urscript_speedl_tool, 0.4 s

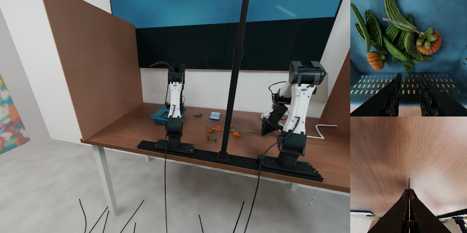R 553 438 778, -31 95 5, -16 -1 -99, 1. L 25 418 1035, 1 100 -2, 37 1 93, 32. Camera 459, 0 38 92, 100 0 0

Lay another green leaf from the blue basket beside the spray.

speedl(in_tool([0.000, 0.000, 0.000, 0.00, 0.00, 0.00]), a=5) # right
rq_move(254) # right
speedl(in_tool([0.001, 0.001, 0.001, 0.00, 0.00, 0.00]), a=5) # left
rq_move(163) # left
